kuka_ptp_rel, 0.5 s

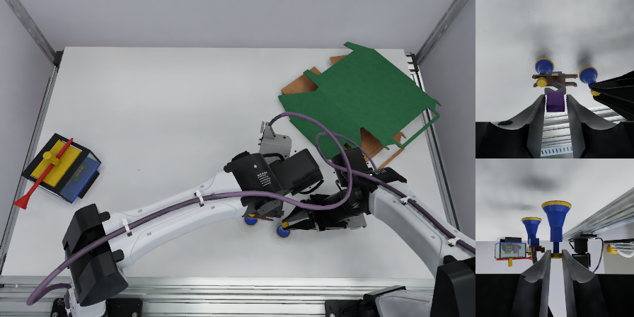R joints 14 83 45 -50 -34 95, 192 -130 90, -12 54 -83, -99 -17 3, 14. L joints -63 115 106 -66 -19 -50, 217 -60 140, 38 -8 -92, -18 -98 1, 20. Camera 1 -7 860, 42 0 -91, 1 -100 0

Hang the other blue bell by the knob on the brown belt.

R: PTP_REL {A1 0.02, A2 -0.12, A3 -0.07, A4 0.00, A5 0.00, A6 0.02}
R: GRIP(0.0)
L: PTP_REL {A1 0.00, A2 0.00, A3 0.09, A4 -0.16, A5 0.00, A6 0.00}
L: GRIP(0.0)
